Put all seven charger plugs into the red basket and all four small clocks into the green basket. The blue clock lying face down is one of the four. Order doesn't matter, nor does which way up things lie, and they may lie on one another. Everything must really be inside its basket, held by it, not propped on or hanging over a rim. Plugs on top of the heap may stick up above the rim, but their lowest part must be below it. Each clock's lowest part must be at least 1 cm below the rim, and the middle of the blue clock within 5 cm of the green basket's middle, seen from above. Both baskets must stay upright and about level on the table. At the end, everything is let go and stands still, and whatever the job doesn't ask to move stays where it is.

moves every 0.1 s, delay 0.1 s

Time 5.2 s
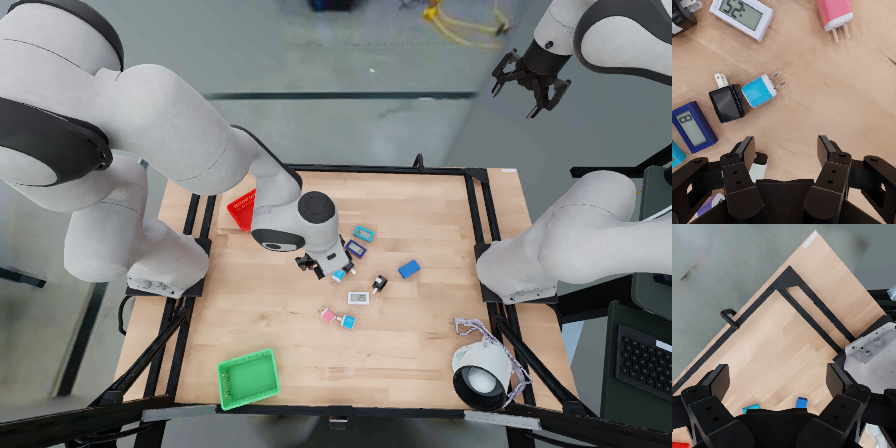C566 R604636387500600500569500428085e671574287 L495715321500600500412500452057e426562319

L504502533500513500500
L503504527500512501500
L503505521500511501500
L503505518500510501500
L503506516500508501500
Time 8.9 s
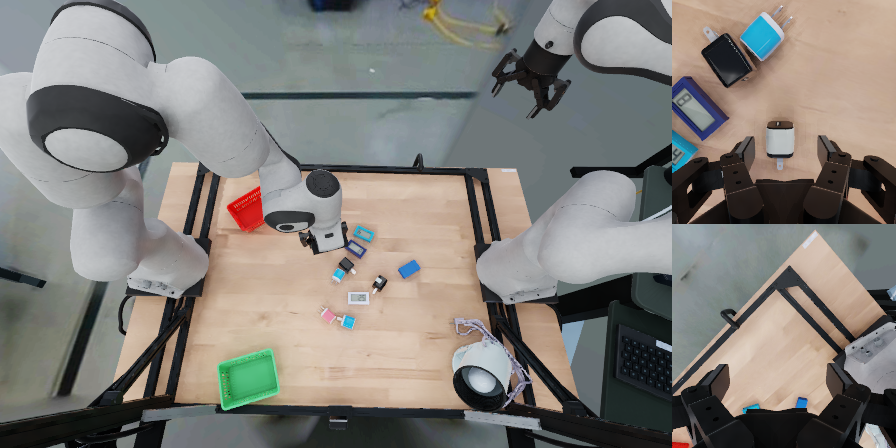C566 R604636387500600500569500428085e671574287 L496724335499600499404498474057e435568326

L505514501502502498500
L504513500
L504511500
L505508500
L505506501
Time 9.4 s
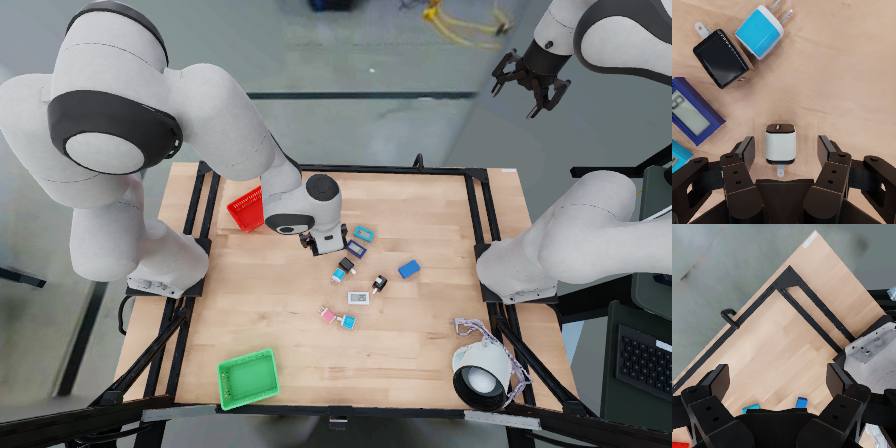C566 R604636387500600500569500428085e671574287 L495727335499600499403499474057e438569326

L505504501
L504504501
L504504500501501499460
L503504500501500499460
L502503499500500500460
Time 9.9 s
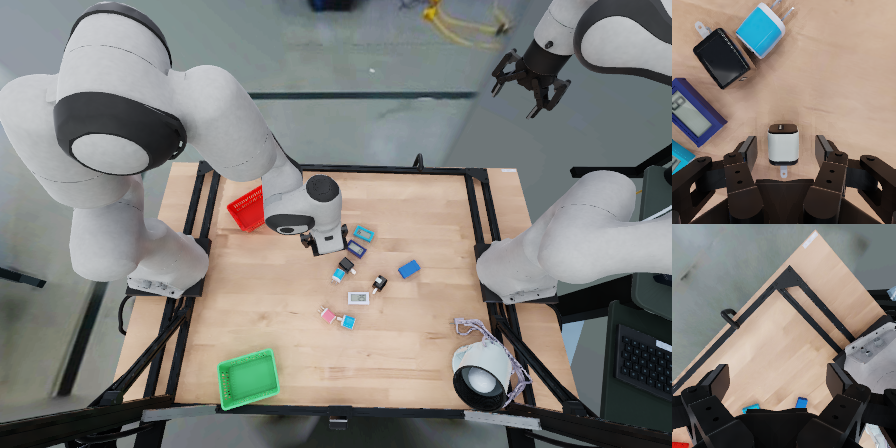C566 R604636387500600500569500428085e671574287 L496727336500600500403500476044e439570326

L502502499500499500460
L501500500500499500464
L500500500500499500472
L500500500500500500472
L499500500500500500472
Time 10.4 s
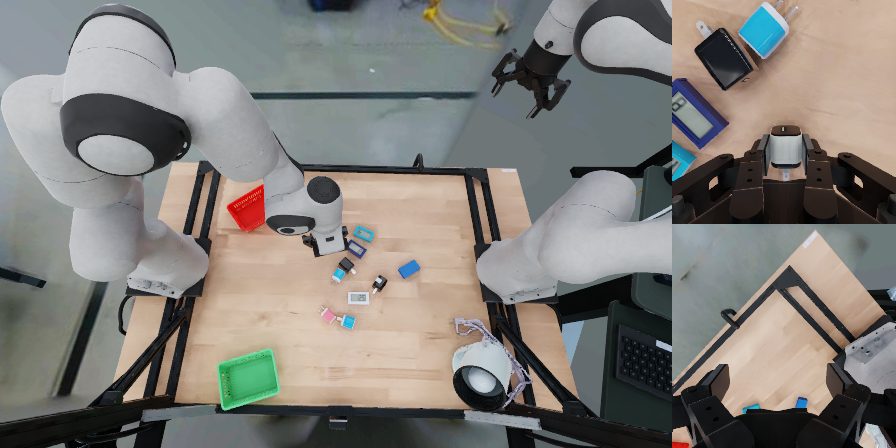C566 R604636387500600500569500428085e671574287 L497728335500600500403500475027e438569326

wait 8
L499483500
L499467500
L494450502498506499490
L486438503497511499490
L472441508495517499490
L459449513494520498490
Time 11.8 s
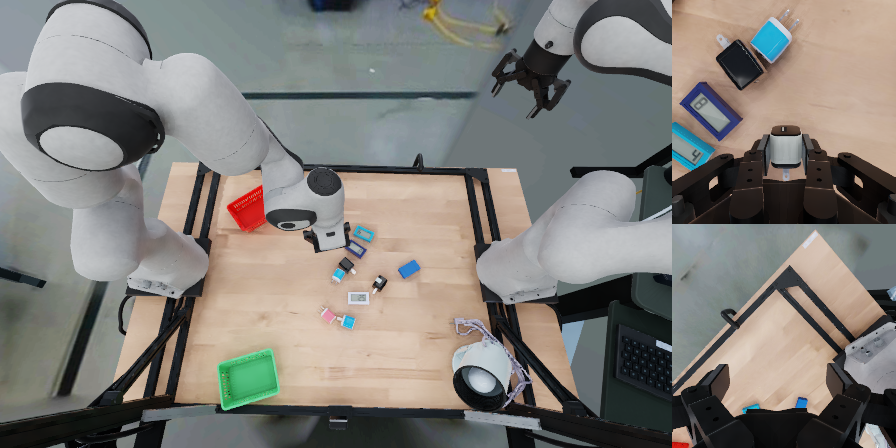C566 R604636387500600500569500428085e671574287 L498717336502600499402501482027e430565325

L450464515493522498490
L445475515493523498490
L445484513493523497490
L447488513493524496490
L448490513493524496490
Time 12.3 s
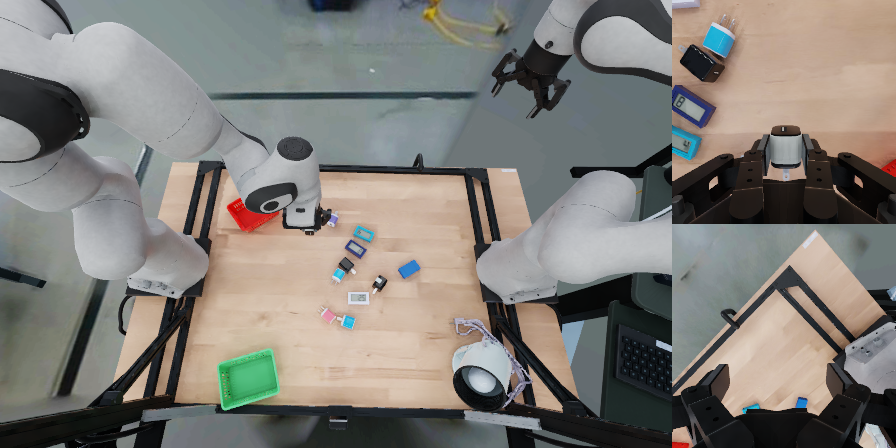C566 R604636387500600500569500428085e671574287 L482710344503600491400504508027e414559323

L449491513493523495490
L451491512493523494490
L452491511493523493490
L453491510493523493490
L454491510492523492490
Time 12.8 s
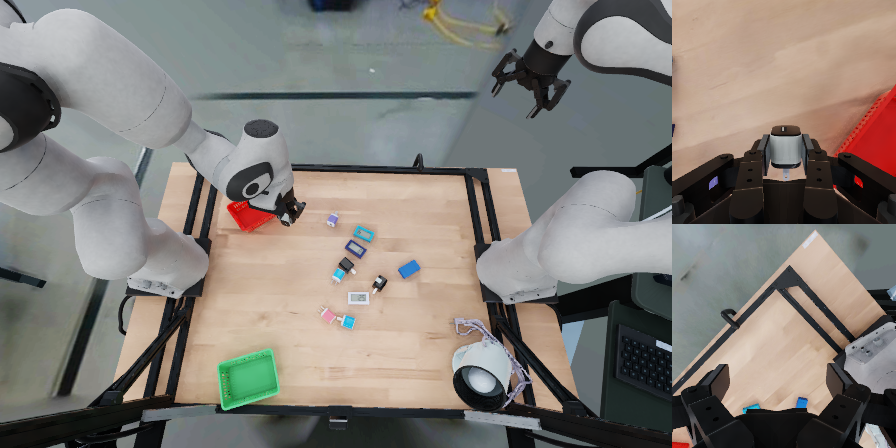C566 R604636387500600500569500428085e671574287 L465710351504599485407509535027e405557323

L455491509492523491490
L456491509492523491490
L456491509492523490490
L458491508493522490490
L469491504494517491490
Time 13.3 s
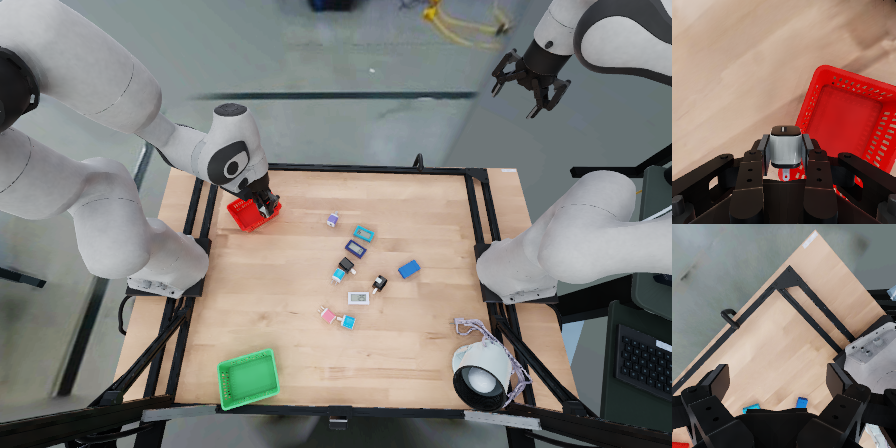C566 R604636387500600500569500428085e671574287 L449710358506597477420519557027e397556324

L473491502495516492490
L477492501495515492490
L478493501496514493490
L481493500496512493490
L483493499496510494490e472502498
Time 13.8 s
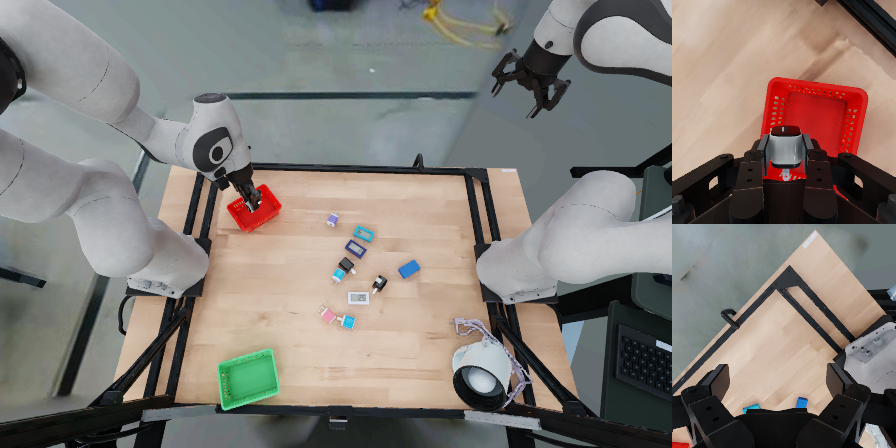C566 R604636387500600500569500428085e671574287 L440710362508596472430525567027e391557324

L487493497496509494490e470502499
L490493496496508494490
L494492493496508494490
L496493493496508494490
L496493493496508494490e473504499
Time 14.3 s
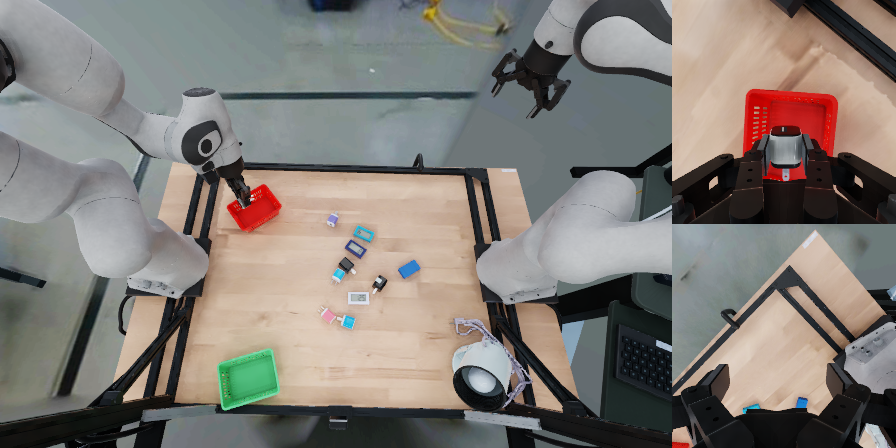C566 R604636387500600500569500428085e671574287 L434709364508595470436528571027e387557326

L497493493497507494490
L500493492497506495490
L504493491497505495490
L505493490497504496490
L505494490497504496490
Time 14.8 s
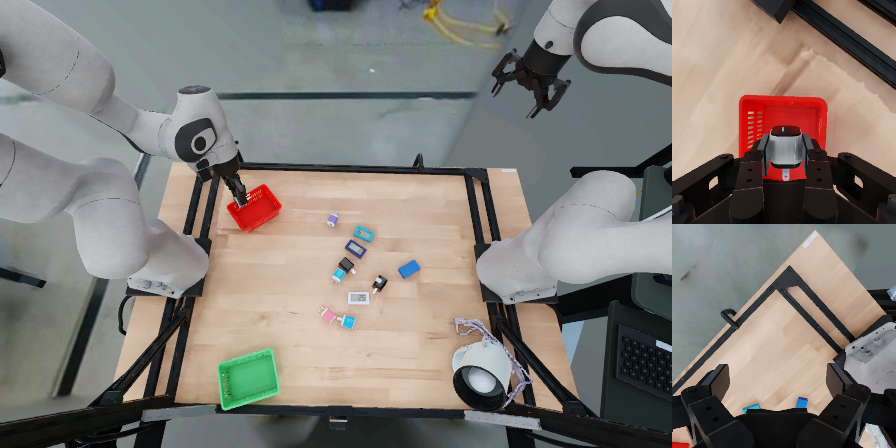C566 R604636387500600500569500428085e671574287 L433709365509595470439529573027e383558326

L504494490497504496490
L504495492497503497490
L503496494498501497490
L502497497
L501499499
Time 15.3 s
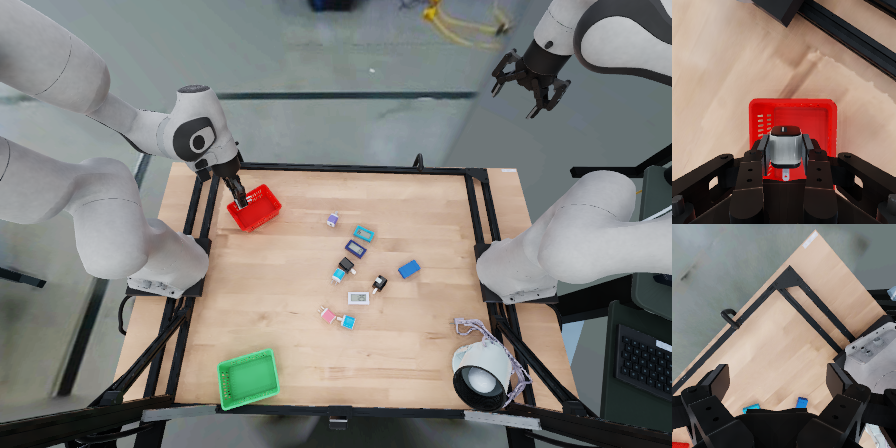C566 R604636387500600500569500428085e671574287 L434708363511594467442533574027e381558326

hold
hold
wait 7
L501511497
L502521494
L504529492501499501490
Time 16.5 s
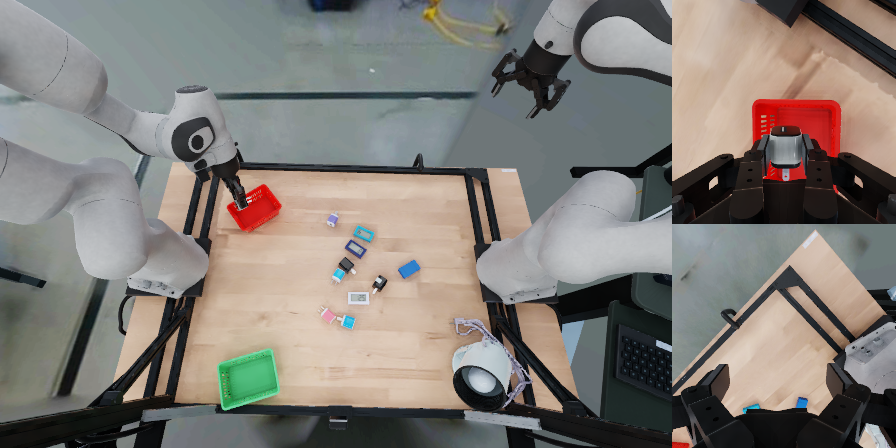C566 R604636387500600500569500428085e671574287 L434710361512593465441535573027e381558329

L504532491
L502524494502501503490
L502521496502501502490
L502518498e516505525
L503515499
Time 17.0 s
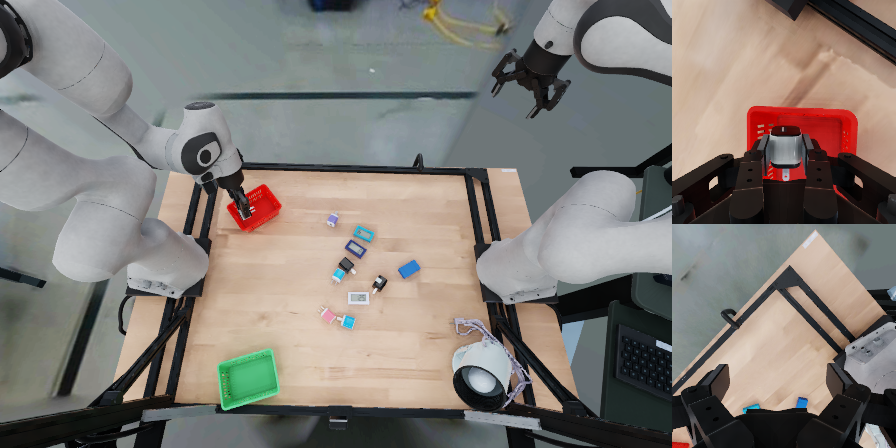C566 R604636387500600500569500428085e671574287 L434718358511593465440534573027e386560339

L504513499
L504511500
L504510500e499508520
L505507501e494507517
L506507500
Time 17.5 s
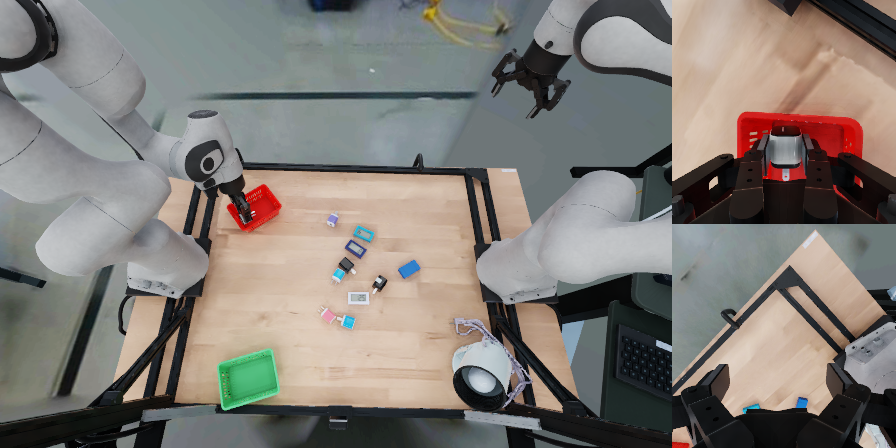C566 R604636387500600500569500428085e671574287 L434722357509593466441533574027e389562346

L509507498
L511506498
L511505497e487510519
L511504498e484510518
L511502499
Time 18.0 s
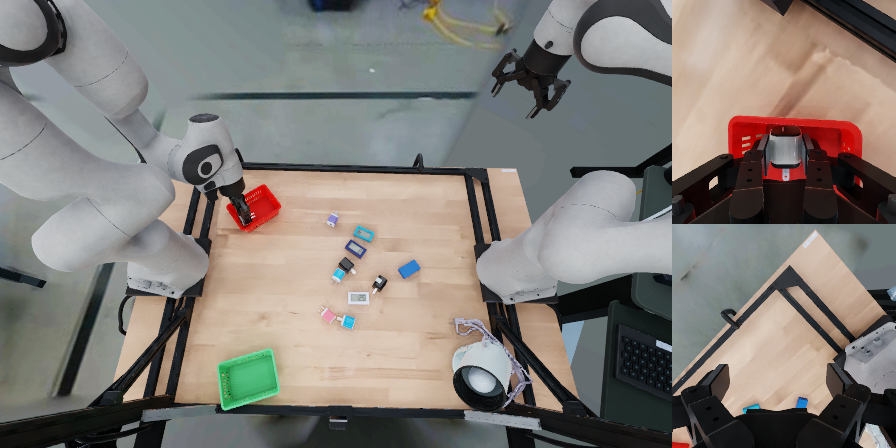C566 R604636387500600500569500428085e671574287 L433725357508594467441532575027e388563349

L511501499500498498490
L511500499500498498514
L510500500501498498506
L510500500501499498506
L509500500
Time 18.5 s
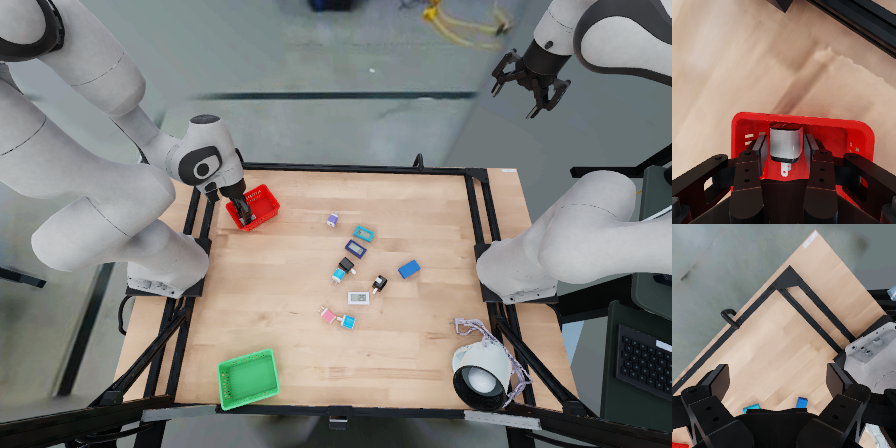C566 R604636387500600500569500428085e671574287 L434725357509594467441532574033e386564352

L506500499
L504500499
hold
hold
hold
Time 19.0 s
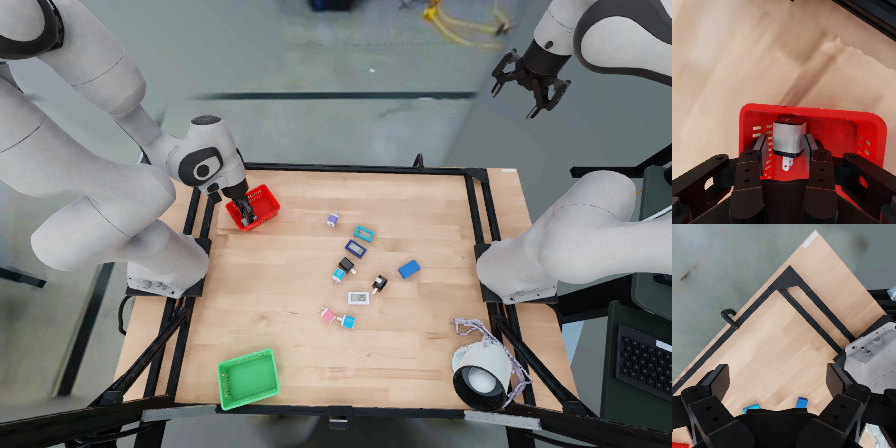C566 R604636387500600500569500428085e671574287 L436725356511594467441533573033e384565352

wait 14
L497484507
L495468512
L501454517501497503512e447491446
L504445520502493505512e438494440
L517452518504491506515e456495455
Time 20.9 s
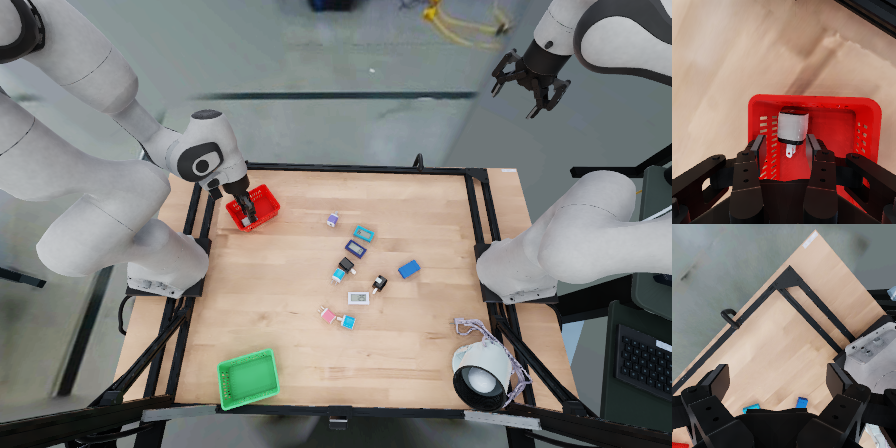C566 R604636387500600500569500428085e671574287 L437719358510594468441532574045e381563347

L533459515505489505507e477496472
L544472509506488504506
L546486501505489504500
L545496495504490505500
L546501496505490506500
